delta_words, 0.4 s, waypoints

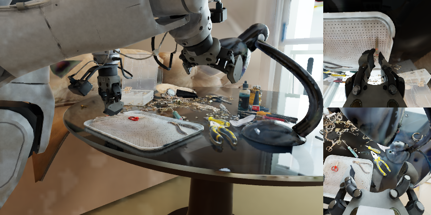R 129 37 551, 45 59 67, 82 2 -57, 121. L -157 163 677, 4 100 4, -73 0 69, 8. Camera 198, 0 21 98, 100 -1 0

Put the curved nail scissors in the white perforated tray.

L right 2 down 19 near 8 tipaway 0 close 8
